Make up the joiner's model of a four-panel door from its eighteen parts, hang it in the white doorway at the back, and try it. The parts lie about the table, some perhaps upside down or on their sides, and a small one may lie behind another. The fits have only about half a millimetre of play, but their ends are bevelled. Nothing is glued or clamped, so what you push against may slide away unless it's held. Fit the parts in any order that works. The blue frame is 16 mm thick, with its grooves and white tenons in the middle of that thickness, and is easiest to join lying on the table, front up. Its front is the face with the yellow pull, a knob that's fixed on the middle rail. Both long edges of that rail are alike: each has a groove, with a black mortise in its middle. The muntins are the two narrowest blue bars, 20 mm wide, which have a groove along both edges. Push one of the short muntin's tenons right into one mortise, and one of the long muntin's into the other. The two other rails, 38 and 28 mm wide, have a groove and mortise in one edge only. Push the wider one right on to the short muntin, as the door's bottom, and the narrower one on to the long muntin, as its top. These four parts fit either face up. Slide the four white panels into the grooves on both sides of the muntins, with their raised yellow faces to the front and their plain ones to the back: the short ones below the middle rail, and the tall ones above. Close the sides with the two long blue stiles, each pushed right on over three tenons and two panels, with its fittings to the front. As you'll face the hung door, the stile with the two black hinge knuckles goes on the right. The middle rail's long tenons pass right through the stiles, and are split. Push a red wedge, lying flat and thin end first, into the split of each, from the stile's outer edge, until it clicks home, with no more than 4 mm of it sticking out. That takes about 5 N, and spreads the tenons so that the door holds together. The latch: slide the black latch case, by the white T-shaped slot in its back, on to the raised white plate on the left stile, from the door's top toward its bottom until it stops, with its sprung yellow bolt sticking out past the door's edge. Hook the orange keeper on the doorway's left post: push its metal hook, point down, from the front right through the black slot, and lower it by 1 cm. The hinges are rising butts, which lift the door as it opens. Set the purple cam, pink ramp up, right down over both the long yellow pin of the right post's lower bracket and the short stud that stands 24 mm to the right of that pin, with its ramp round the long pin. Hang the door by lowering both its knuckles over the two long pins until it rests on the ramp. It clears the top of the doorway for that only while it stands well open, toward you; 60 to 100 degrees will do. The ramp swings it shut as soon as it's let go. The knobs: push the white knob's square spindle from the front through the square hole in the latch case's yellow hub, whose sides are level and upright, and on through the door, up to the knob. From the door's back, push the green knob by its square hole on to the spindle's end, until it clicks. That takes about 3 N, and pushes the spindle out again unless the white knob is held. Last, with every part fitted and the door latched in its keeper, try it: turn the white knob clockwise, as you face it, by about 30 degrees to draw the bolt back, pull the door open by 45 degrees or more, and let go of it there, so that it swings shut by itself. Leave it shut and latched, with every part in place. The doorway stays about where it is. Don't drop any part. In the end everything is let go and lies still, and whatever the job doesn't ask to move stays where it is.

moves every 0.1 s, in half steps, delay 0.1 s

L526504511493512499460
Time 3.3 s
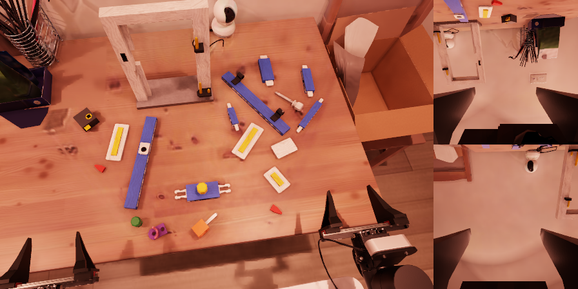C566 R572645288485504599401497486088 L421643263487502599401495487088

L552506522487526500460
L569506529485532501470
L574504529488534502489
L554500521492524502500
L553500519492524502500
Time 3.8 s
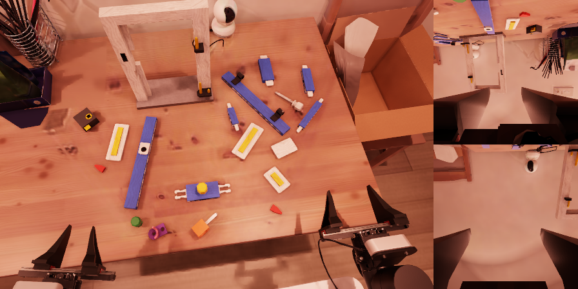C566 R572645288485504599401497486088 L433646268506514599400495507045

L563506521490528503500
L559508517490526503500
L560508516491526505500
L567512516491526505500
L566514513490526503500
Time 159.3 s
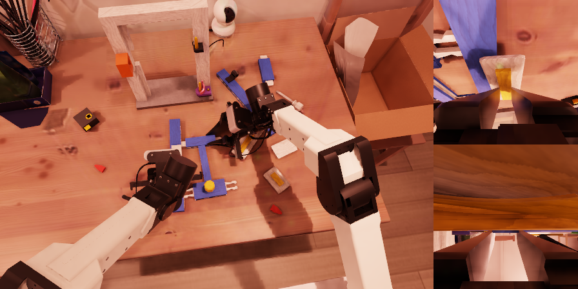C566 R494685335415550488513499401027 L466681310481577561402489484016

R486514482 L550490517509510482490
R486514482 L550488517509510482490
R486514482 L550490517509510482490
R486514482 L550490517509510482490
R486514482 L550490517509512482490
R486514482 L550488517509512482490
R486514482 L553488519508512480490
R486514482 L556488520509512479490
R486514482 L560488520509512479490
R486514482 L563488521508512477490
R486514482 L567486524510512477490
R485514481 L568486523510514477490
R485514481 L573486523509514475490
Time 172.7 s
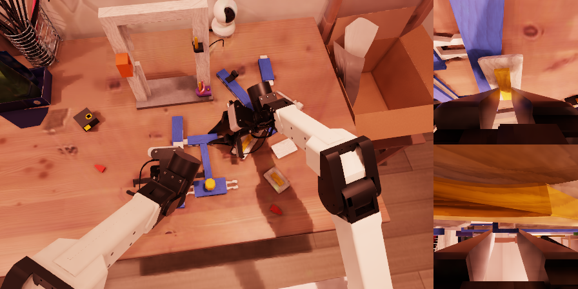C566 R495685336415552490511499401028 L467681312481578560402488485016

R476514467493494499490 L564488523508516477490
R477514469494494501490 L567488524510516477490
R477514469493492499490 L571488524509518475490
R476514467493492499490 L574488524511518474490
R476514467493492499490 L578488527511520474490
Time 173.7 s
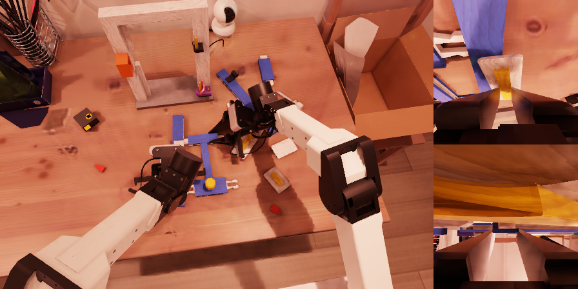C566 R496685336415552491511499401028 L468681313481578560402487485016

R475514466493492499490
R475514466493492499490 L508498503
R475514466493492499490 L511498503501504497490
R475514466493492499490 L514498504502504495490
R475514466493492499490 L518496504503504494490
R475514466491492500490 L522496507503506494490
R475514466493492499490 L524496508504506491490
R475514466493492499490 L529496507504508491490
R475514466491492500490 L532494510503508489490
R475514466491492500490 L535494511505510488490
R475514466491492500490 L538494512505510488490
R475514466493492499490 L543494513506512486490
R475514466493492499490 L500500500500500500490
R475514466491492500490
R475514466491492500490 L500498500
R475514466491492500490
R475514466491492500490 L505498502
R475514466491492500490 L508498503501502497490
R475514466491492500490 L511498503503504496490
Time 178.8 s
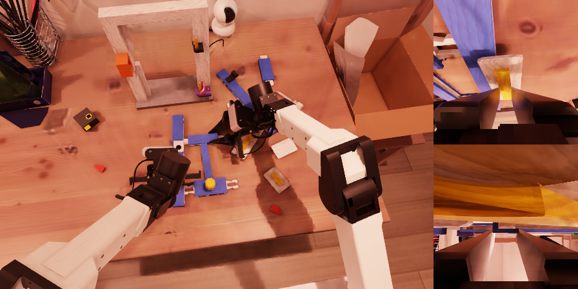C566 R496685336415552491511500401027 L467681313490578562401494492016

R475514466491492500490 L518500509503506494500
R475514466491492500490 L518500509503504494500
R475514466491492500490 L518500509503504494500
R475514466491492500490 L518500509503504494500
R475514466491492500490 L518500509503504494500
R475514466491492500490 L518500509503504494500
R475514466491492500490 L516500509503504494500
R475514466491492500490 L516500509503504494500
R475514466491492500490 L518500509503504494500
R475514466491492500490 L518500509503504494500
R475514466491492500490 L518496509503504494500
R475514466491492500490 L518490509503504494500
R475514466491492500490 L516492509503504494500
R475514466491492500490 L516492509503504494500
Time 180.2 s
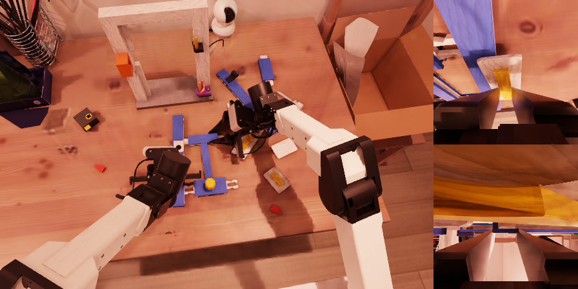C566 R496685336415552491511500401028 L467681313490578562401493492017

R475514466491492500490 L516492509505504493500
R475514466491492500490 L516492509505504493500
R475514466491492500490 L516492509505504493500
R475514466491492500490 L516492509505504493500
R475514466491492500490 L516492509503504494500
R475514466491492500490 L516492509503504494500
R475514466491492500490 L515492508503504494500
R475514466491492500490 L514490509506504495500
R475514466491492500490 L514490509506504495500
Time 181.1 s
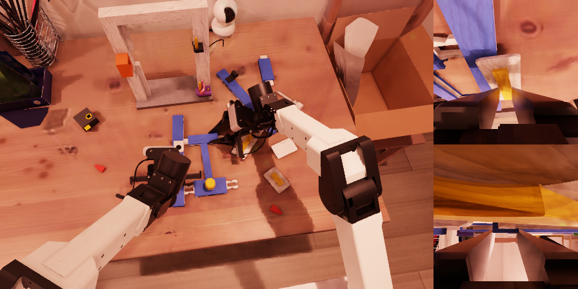C566 R496685336415552491511500401028 L467681312490578562400494492017

R475514466491492500490 L514490509504504495500
R475514466491492500490 L515490510503504494500
R475514466491492500490 L514490509503504494500
R475514466491492500490 L512490510504502495509
R475514466491492500490 L512492510504502495500
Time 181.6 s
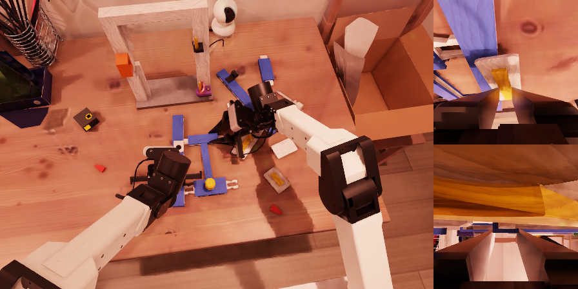C566 R496685336415552491511500401028 L468681312491578562400494493017

R475514466491492500490 L512492510506502495500
R475514466491492500490 L508490511507500496500
R475514466491492500490 L507490512507500496500
R475514466491492500490 L506490511505500497500
R475514466491492500490 L506490511505500497500
R475514466491492500490 L506490511505500497490
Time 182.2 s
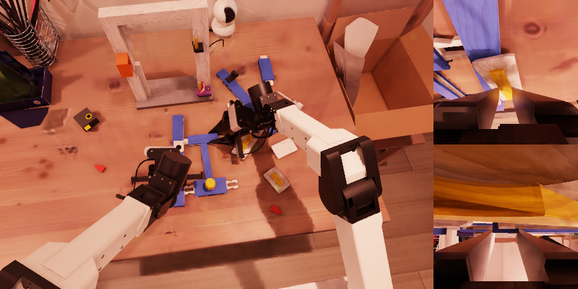C566 R496685336415552491511500401028 L468681312492578562400495494018

R475514466491492500490 L506490511505500497490
R475514466491492500490 L506490511505500497490
R475514466491492500490 L506490511505500497490
R475514466491492500490 L506492511505500497490
R475514466491492500490 L506490511505500497490
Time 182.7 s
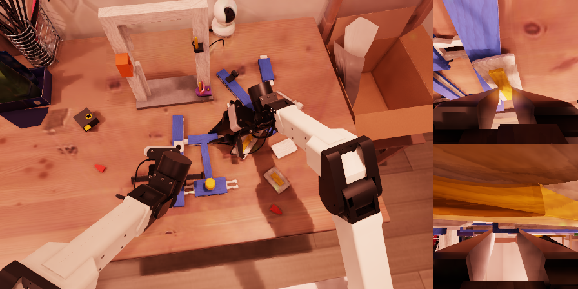C566 R496685336415552491511500401028 L468681312492578562400495494018

R475514466491492500490 L506490511505500497490
R475514466491492500490 L506490511505500497490
R475514466491492500490 L506490511505500497490
R475514466491492500490 L506490511505500497490
R475514466491492500490 L506492511505500497490
R475514466491492500490 L506492511505500497490
R475514466491492500490 L506490511505500497490
R475514466491492500490 L511490512505504497490
R476514463491492500490 L515490515504508498490
R476514463491492500490 L519490515504510498490
R476514463491492500490 L525490516503512496490
R476514463491490500490 L530490518503514496490
R476514463491490500490 L534490518503518494490
R476514463491492500490 L542490519504516491490
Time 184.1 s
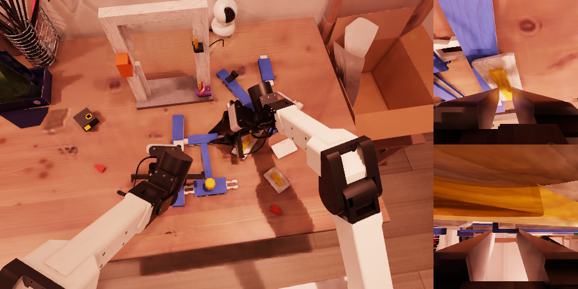C566 R496685336415552491511500401028 L468681313491580560400490497018

R476514463491492500490 L546490519505514488490
R476514463491492500490 L550492519507512487490
R476514463491490500490 L556490520509512486490
R476514463491490500490 L555490519508512485490
R476514463491490500490 L554492517507512483490
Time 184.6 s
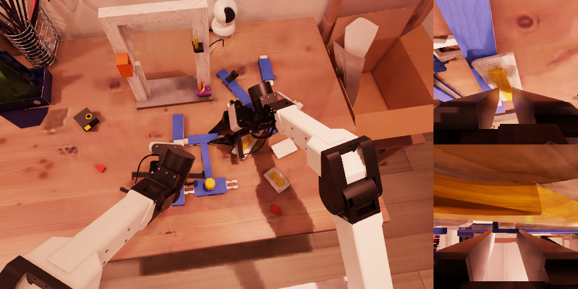C566 R496685336415552491511500401028 L468681313488580559401487498018

R476514463489492501490 L554492517509512482490
R476514463489492501490 L554492517509514482490
R476514463491490500490 L554492517508514480490
R476514463491490500490 L554492517508514480490
R476514463491492500490 L554492517508514480490
R476514463489492501490 L554492517508514480490
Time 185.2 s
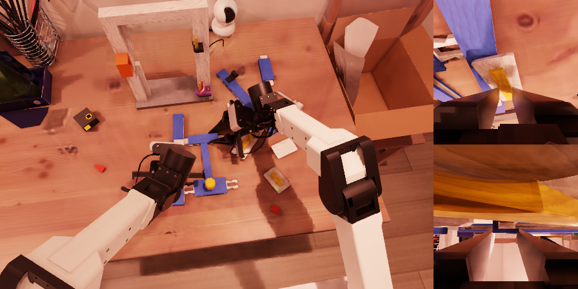C566 R496685336415552491511500401028 L468681313488580559401486498018

R476514463491492500490 L554492517508514480490
R475514461491490500490 L559490517508514480490
R475514461489490501490 L561490517509516479490
R476514463489490501490 L564490518508518477490
R475514461489492501490 L569490520508520477490
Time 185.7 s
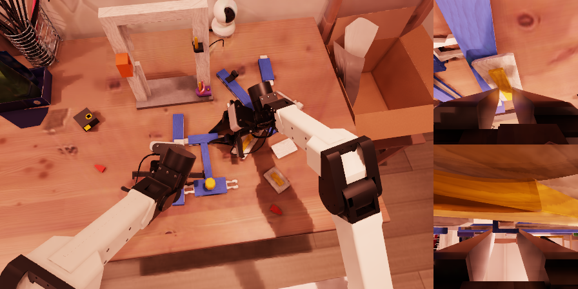C566 R496685337415553491511499401028 L468681313488580559401486498018

R475514461492492502490 L572488521510520477490
R475514461492490502490 L575488522509522475490
R473514462489490501490 L576488521509522475490
R475514461489490501490 L581488521511524474490
R475514461489490501490 L584488521510526472490
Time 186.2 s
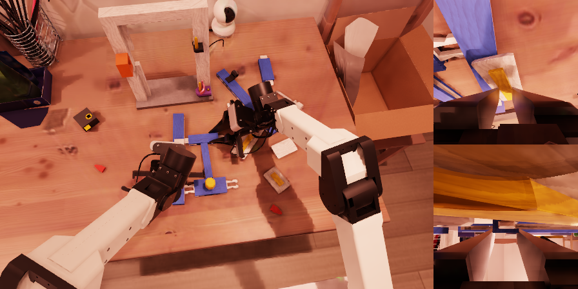C566 R496685337416553491510500401028 L468681314488580559401486498018

R473514462490490503490 L586486522510526472490
R472514460490490503490 L589488519509528470490
R472514460490490503490 L591488518509528470490
R472514460492490502490 L595488518508530469490
R471514459492490502490 L598488519508530469490
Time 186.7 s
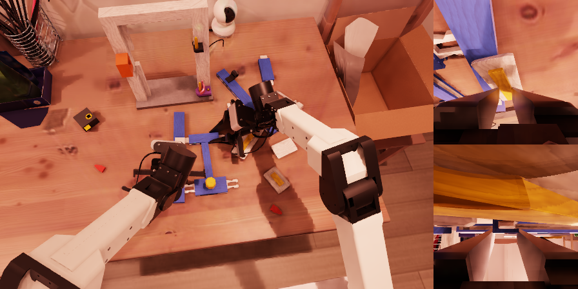C566 R496685337416553491510500400028 L469681315488578561401486499018

R471514459489490501490 L500500500500500500490
R470514459489490501490 L500500500
R470514459489488501490 L504500500
R470514459492488502490 L504500500
R470514457492490502490 L504500500
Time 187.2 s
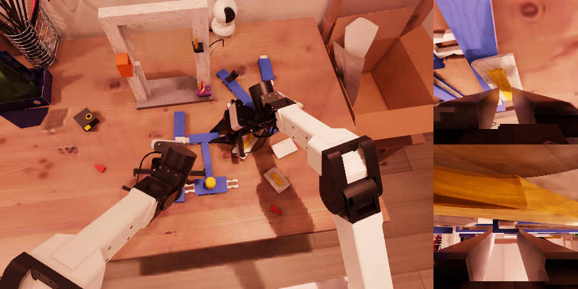C566 R496685337416553491510499400028 L469681315488578561401486499018

R471514459492490502490 L504500500
R470514459489490501490 L504500500
R469514458489490501490 L504500500
R471514459489490501490 L508498503501502497490
R471514459489490501490 L513498502503504496490
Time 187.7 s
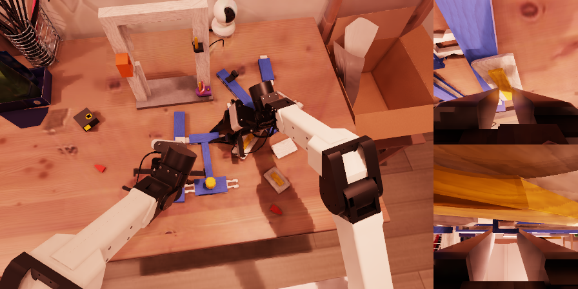C566 R496685337416553492510500400028 L469681315488578561401486499018

R469514458489490501490 L517498502502506495490
R470514457489490501490 L520498503502506495490
R471514459490490503490 L522498504503508492490
R469514458490490503490 L527498504503508492490
R470514459489490501490 L531496507502510490490
R470514459489490501490 L535496506503512489490
R470514457489490501490 L538496507502512487490
R471514459489490501490 L542496507502514487490
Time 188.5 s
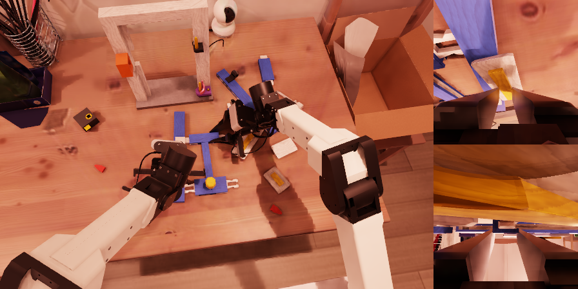C566 R496685337415553492510500400028 L469681315488578561401486499018

R470514459489490501490 L500500500500500500490
R469514458489490501490
R470514457489490501490 L500498500
R470514457490490503490
R469514458490490503490 L505498502
R469514458489490501490 L508498503501504497490
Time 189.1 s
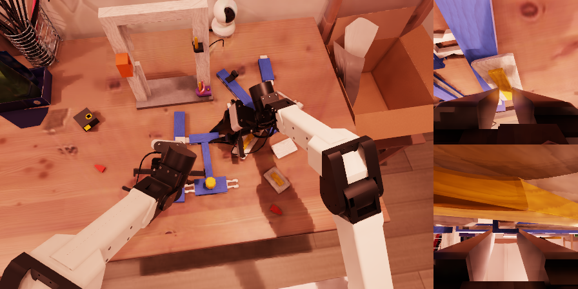C566 R496685337415553492510501400028 L469681315488578561401486499018

R471514459489490501490 L513498502502504495490
R471514459489490501490 L517498502502506495490
R469514458488490502490 L520496503501506493490
R470514457489490501490 L522496504503508492490
R471514459489490501490 L527496504502508490490
R470514459489490501490 L530496505502510490490
R471514459489490501490 L534496505502512487490
R471514459489490501490 L539494506502512487490
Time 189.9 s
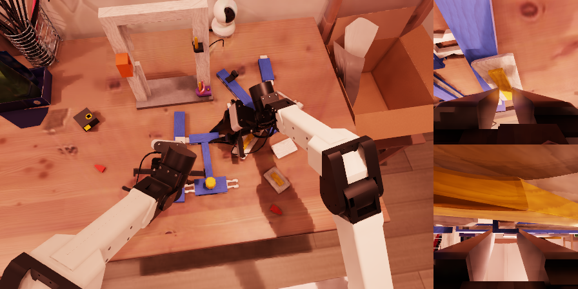C566 R496685337415553492510500400028 L469681315488578561401486499018

R470514457489490501490 L542494507502514487490
R469514458489490501490 L545494508503514485490
R470514457489490501490 L500500500500500500490
R470514457489490501490
R469514458489490501490 L500500500
R469514458489490501490
R471514459489490501490 L496498500
R470514457489490501490 L491498500
R470514457489490501490 L492500502
R470514459489490501490 L494500501
R471514459488490502490 L497498499502510490490
R471514459488490502490 L503496496501522481490
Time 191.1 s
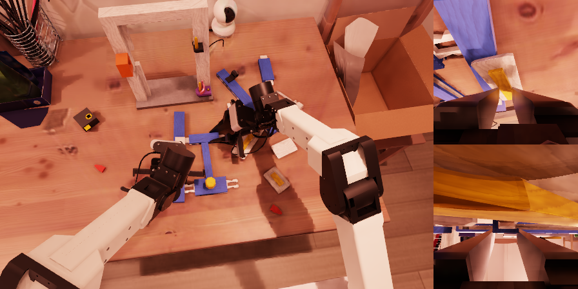C566 R496685337415553492510500400028 L469681315490578561401487501018

R471514459489490501490 L504498498501518486490
R472514460489490501490 L507500501501510493490
R472514460489490501490 L508500503501506497490
R471514459489490501490 L510500502500506496490
R471514459489490501490 L509500500500506496490
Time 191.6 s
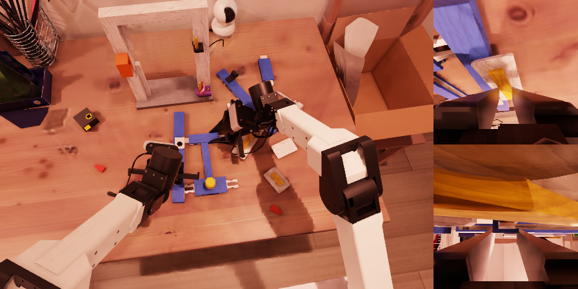C566 R496685337415553491510500401028 L468681315499579562401493507018

R472514460489490501490 L510498502500504496490
R471514459489490501490 L510498502500504496490
R471514459490490503490 L510498502500504496490
R471514459490490503490 L510498502500504496490
R472514460489490501490 L510498502500504496490
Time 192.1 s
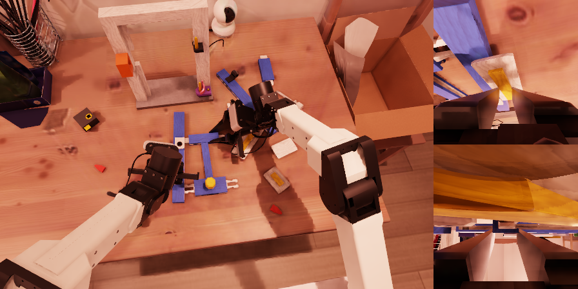C566 R496685337415553491510500401028 L467681315499579562401493507018

R472514460489490501490 L512500501500506496509
R472514460489490501490 L513502500500506496500
R472514460489490501490 L513502500502506495500
R472514460489490501490 L512502501
R472514460492490502490 L510502502
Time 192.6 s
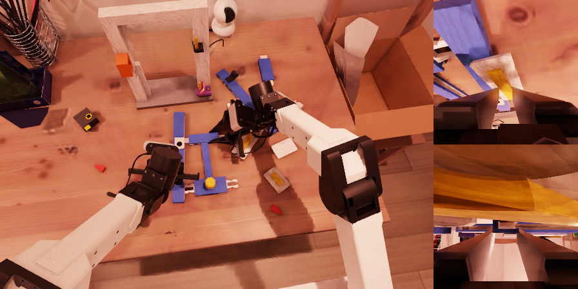C566 R496685337416553491510500401028 L468681315500579562401494508019

R472514460492490502490 L510502502
R472514460489490501490 L510502502
R472514460489490501490 L510502502
R471514459489490501490 L510502502
R471514459490490503490 L510502502
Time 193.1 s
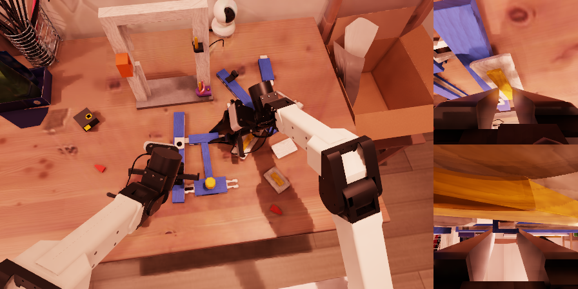C566 R496685337416553491510500401028 L468681315500578562401494508019

R472514460490490503490 L510502502
R472514460491490500490 L510502502
R472514460489490501490 L510500502
R472514460489490501490 L510496502
R471514459490490503490 L510498502
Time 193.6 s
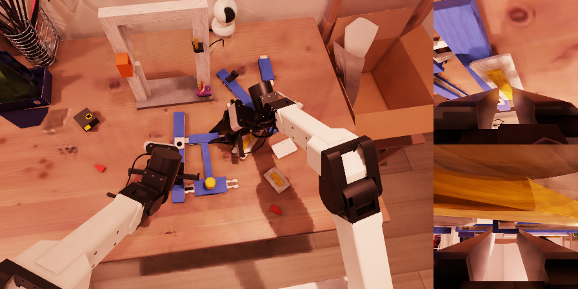C566 R496685337416553491510500401028 L468681315500578562401494508019

R472514460492490502490 L510498502
R472514460489490501490 L510498502
R472514460489490501490 L510498502
R472514460489490501490 L509498500
R472514460492490502490 L510498502
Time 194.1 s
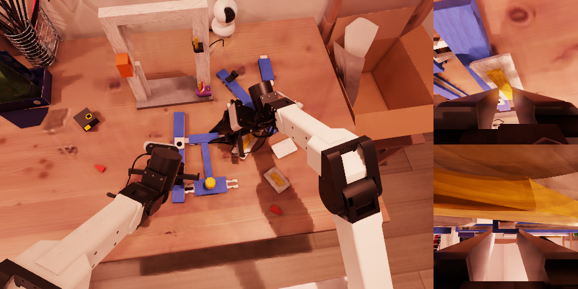C566 R496685337416553491510500401028 L468681315500578562401494508019

R472514460492490502490 L510498502
R472514460490490503490 L509498500
R472514460489490501490 L510498502
R472514460489490501490 L510498502
R472514460489490501490 L509496500
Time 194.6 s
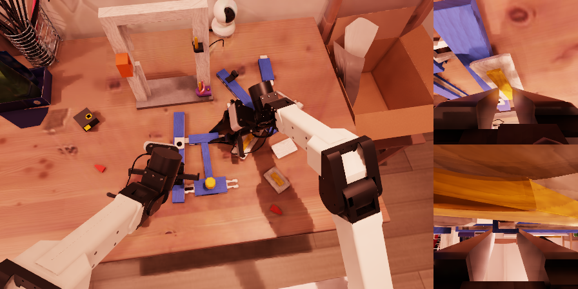C566 R496685337416553491510500401028 L468681315500578562401494508019

R472514460490490503490 L509496500
R472514460492492502490 L510496502
R472514460492492502490 L510496502
R472514460489490501490 L507496501
R472514460488490502490 L507496501
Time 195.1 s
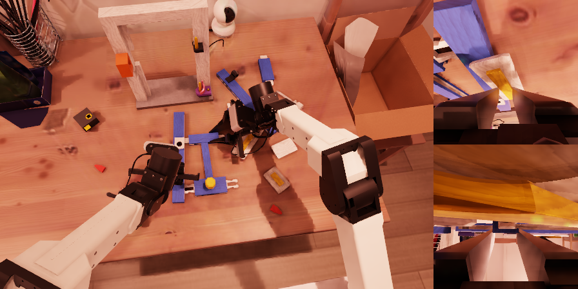C566 R496685337415553492510501401028 L468681315501578562401494509019

R472514460489490501490 L507496501
R472514460489490501490 L507496501
R472514460489490501490 L508496503501502497509
R472514460489490501490 L507496501
R472514460489490501490 L507496501
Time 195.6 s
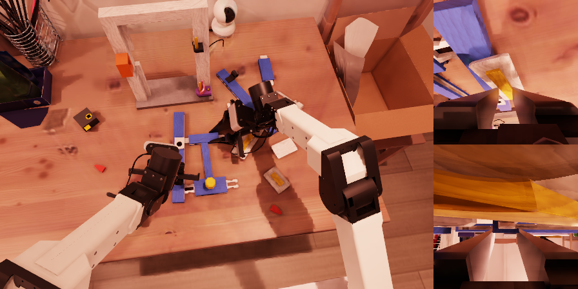C566 R496685337415553491511500401028 L468681314501579562401494509019

R472514460489490501490 L505496502
R472514460490490503490 L504496503
R472514460492490502490 L502498504
R472514460491492500490 L502496504502500499490
R472514460489492501490 L499498503
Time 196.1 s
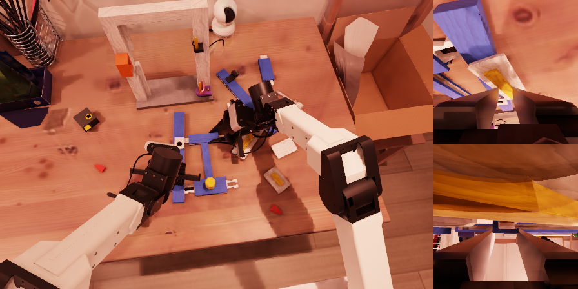C566 R496685337415553491511500401028 L469681314502579562401495510020

R472514460489490501490 L499498503
R472514460489490501490 L500496504
R471514459489490501490 L499498503
R472514460489490501490
R472514460489490501490 L499498503
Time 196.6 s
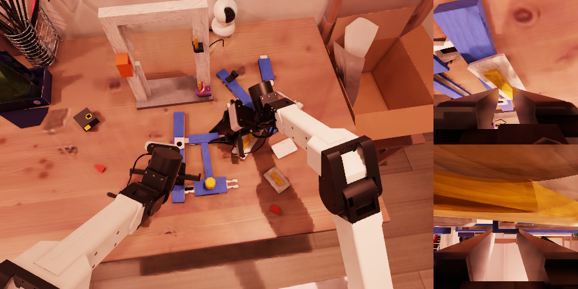C566 R496685337415553491511500401028 L469681314502579562401495510019

R472514460490490503490 L499498503
R472514460490490503490 L499498503
R472514460492490502490 L499498503
R472514460491492500490 L499498503
R472514460489492501490
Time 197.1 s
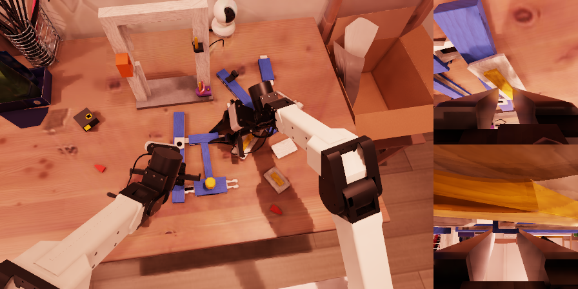C566 R496685337415553491511500401028 L469681314502579562401495510019

R472514460489490501490
R472514460489490501490 L499498503
R473514458489490501490 L505496504500502500490
R473514458489490501490 L507496505
R473514458489490501490 L512494505501506502490
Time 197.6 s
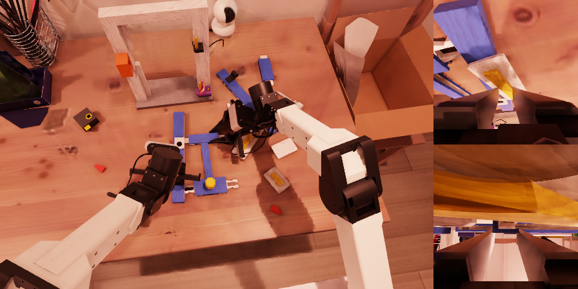C566 R496685337415553491511500401028 L469681314502579561401495510019

R473514458489490501490 L514494506503508501490
R473514458489490501490 L517492507502508499490
R473514458489490501490 L522492507504508498490
R473514458489490501490 L524492508504510498490
R473514458489490501490 L528490510504512498490
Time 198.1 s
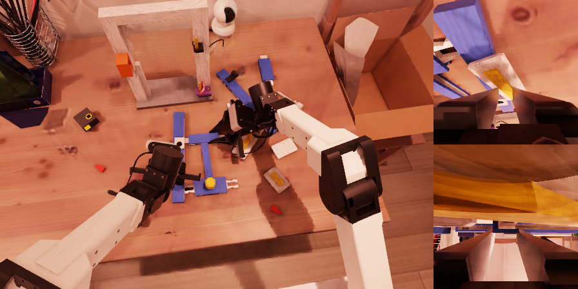C566 R496685337415553491511500401028 L469681314501580560401493511019

R473514458489490501490 L532490510504512495490
R473514458489490501490 L540492511506510495490
R473514458489490501490 L544490511505510493490
R473514458489490501490 L547490512505510493490
R473514458489490501490 L547492512505510488490
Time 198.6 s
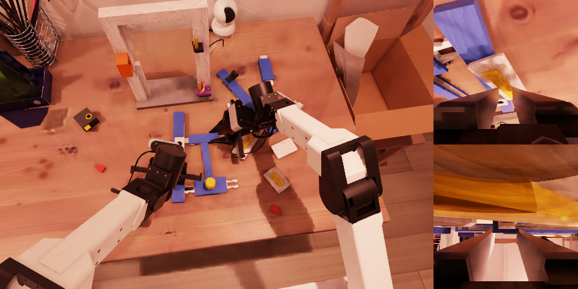C566 R496685337415553491510500401028 L469681315498580560401489511019

R473514458489490501490 L547492512507512487490
R473514458489490501490 L546492510506512486490
R473514458489490501490 L547492512506512486490
R473514458489490501490 L547492512506512486490
R473514458489490501490 L546492510506512486490
R473514458489490501490 L546492510506512486490
R473514458489490501490 L546492510506512486490
R473514458489490501490 L528494506504508491490
R473514458489490501490 L510494502502504495490
R473514458489490501490 L492494497503494494490
R473514458489490501490 L477496494504484491490
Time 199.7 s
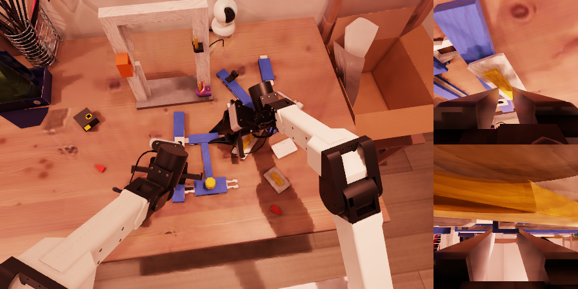C566 R496685337415553491510500401028 L469681315498580560401489511019

R473514458489490501490 L473496496506474490490
R474514459489490501490 L470496500507468492490
R477514460489492501490 L465494503510464493490
R478514462489492501490 L459492504512460496490
R479514464489492501490 L443492503510468502490
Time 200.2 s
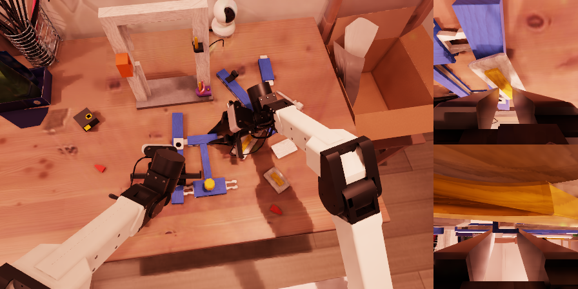C566 R495685336415552490512500401028 L470680313500578562400502498018

R480514466487492500490 L427492502506476508490
R483514468488494499490 L414492504506482511490
R487514471489494501490 L412494504506482515490
R490514472489496501490 L424496502504484516490
R490514472488496499490 L430496501504484516490
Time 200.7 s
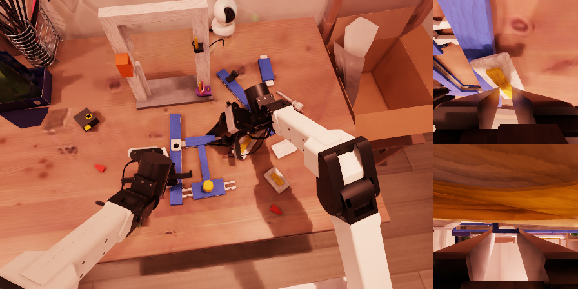C566 R494685335415552489513500401028 L464680312501577564401507493017

R490514473490496498490 L430496501504484516490
R490514473490496498490 L427496502502482517490
R490514473490496498490 L433496501501482515490
R490514473490496498490 L437502501501482515490
R490514473490496498490 L439508500501482515490
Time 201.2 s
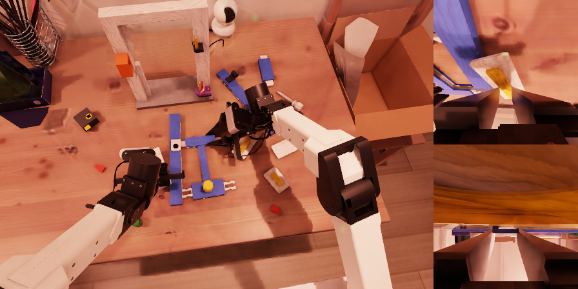C566 R494685335415551489513500401028 L460680312502577564401508494017

R490514473490496498490 L439512500502482517490
R490514473490496498490 L439512500502482517490
R490514473490496498490 L445508502502482517490
R490514473490496498490 L447502503501482515490
R490514473488496499490 L448500500501482515490
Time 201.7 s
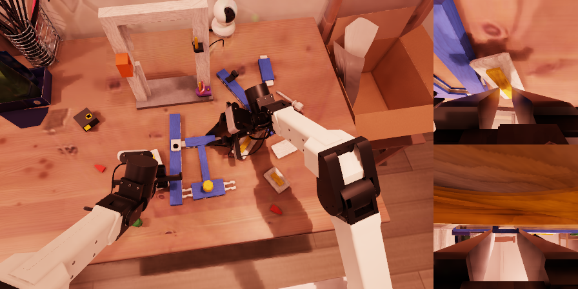C566 R494685335415551489513500401028 L458682312502576564400508494017

R490514473488496499490 L448500500501482515490
R490514473488496499490 L448500500501482515490
R490514473488496499490 L449498502502482517490
R490514473488496499490 L455498501501484515490
R490514473488496499490 L469498501501488511490
R490514473488496499490 L479498500501492506490
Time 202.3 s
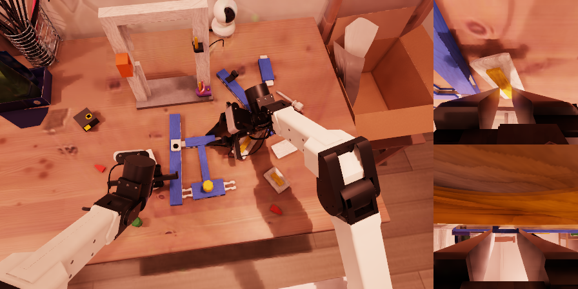C566 R494685335415551489513500401028 L454682312495576564401503489017

R490514473490496498490 L488498499502496504490
R490514473490496498490 L494500501
R490514473488496499490 L496500502
R490514473488496499490
R490514473488496499490
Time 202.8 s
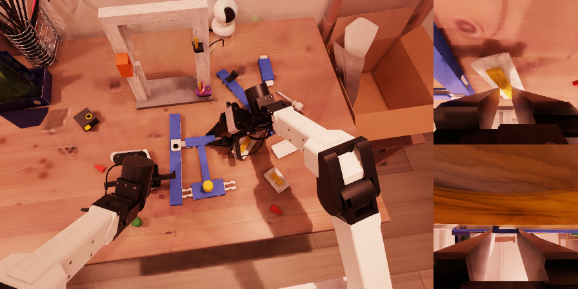C566 R494685335415551489513500401028 L452682312492576565401501486017

R490514473488496499490
R490514473488496499490
R490514473488496499490
R490514473488496499490 L500506500
R490514473488496499490 L500510500
R490514473488496499490 L500512500
R490514473490496498490 L500510500
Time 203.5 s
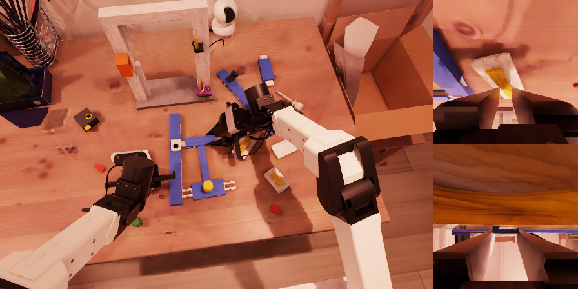C566 R494685335415551489513500401028 L452683312492576565401501486017

R490514473488496499490 L500508500
R490514473488496499490 L500506500
R490514473488496499490 L501506502
R490514473490496498490 L501506502
R490514473490496498490 L500506500
